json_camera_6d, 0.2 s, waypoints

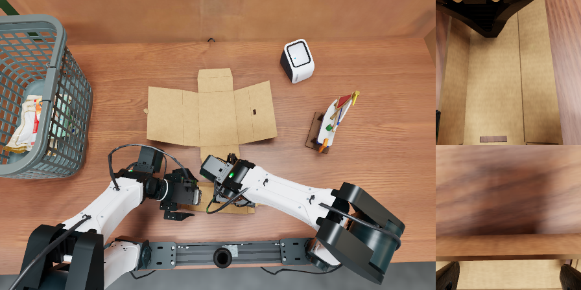R 47 157 767, -1 34 94, 99 12 -3, 72. L -78 157 752, 66 29 69, -9 95 -31, 97. Camera 793, 0 -33 -95
{"right": {"position": [0.047, 0.157, 0.767], "rotation": [0.117, -0.932, 0.342, 0.993, 0.115, -0.027], "gripper": 0.072}, "left": {"position": [-0.078, 0.157, 0.752], "rotation": [0.743, -0.141, -0.655, -0.093, 0.946, -0.310], "gripper": 0.097}}

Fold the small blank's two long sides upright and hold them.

{"right": {"position": [0.057, 0.162, 0.775], "rotation": [0.110, -0.934, 0.339, 0.994, 0.093, -0.065], "gripper": 0.072}, "left": {"position": [-0.079, 0.160, 0.754], "rotation": [0.740, -0.173, -0.650, -0.066, 0.943, -0.326], "gripper": 0.097}}
